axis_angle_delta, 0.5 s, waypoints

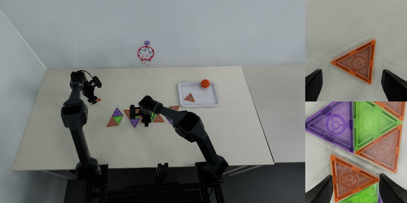R 329 33 25, 10 2 -99, 99 1 10, 59. L 465 380 36, 3 -2 -100, -84 -55 -2, 76. Camera -126 21 1024, 49 -3 -87, -2 -100 2

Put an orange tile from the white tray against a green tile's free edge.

right position: 0.1 -0.9 -0.6; rotation: -1.00 -0.03 0.06 0.7; gripper: 5.3
left position: 0.0 0.1 0.0; rotation: -0.37 0.11 0.92 0.2; gripper: 7.6
